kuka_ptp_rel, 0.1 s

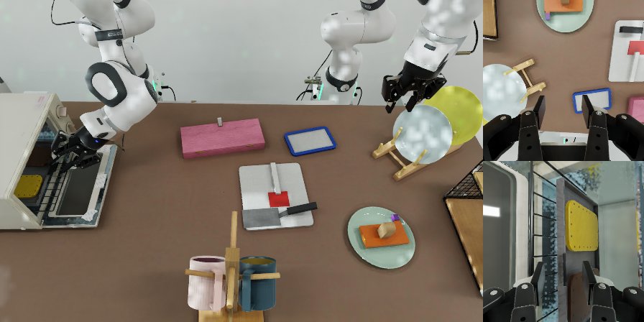R joints 32 -3 -23 -146 -85 121 62, 500 -515 112, 38 -78 -49, -1 -53 85, 41. L joints -1 -18 -6 -115 -2 99 -7, 472 385 318, 0 0 -100, 8 -100 0, 50. Camera 1059 -28 894, -59 3 -81, 2 100 3

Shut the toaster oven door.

R: PTP_REL {A1 0.64, A2 2.22, A3 1.04, A4 2.85, A5 3.87, A6 -1.43, A7 -1.48}
R: GRIP(40.9)
L: GRIP(50.0)
